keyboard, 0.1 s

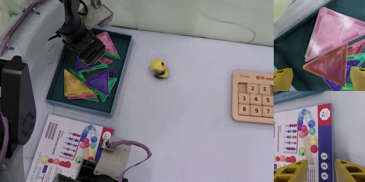R -83 758 108, -16 82 55, 92 33 -21, 34. L -135 768 415, 10 99 13, 72 2 -69, 72. Camera 817, 0 94 35, 100 0 0

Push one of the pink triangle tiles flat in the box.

L> r1
